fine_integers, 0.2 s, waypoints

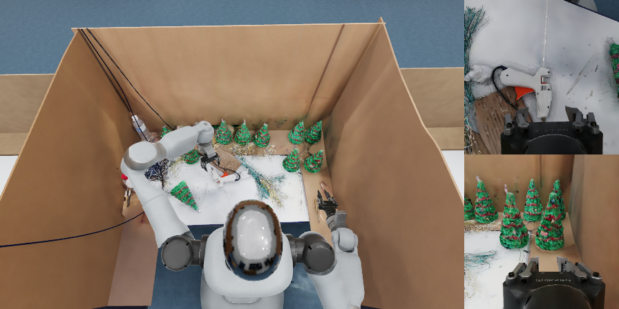R 328 -410 125, 89 2 -46, 1 -100 -1, 31. L 474 161 99, -18 -9 -98, -45 89 0, 66. Camera -93 37 1354, 46 1 -89, -1 -100 -2
32834,-40987,12461,-26690,-151,-16328,3118,47436,16143,9873,6755,-28601,726,6616

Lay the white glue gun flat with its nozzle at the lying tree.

32823,-40993,12439,-26686,-155,-16332,3162,47359,16004,9158,6737,-28608,722,6510
